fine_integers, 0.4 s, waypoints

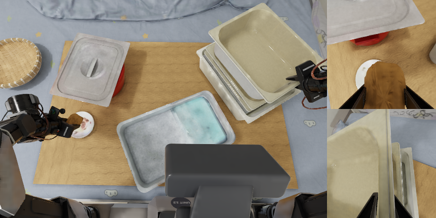R 420 -381 265, 46 -1 -89, -78 -48 -40, 16. L 307 406 144, 28 -14 -95, -45 -89 -1, 44. Camera 178 52 763, 29 0 -96, -1 -100 0
42024,-38067,26505,-24462,14614,-6041,1563,30654,40569,14447,29536,-7058,4797,4428

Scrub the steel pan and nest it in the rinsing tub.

42791,-39070,26947,-24311,14971,-6617,0,30654,40569,14447,29552,-7067,4792,2807
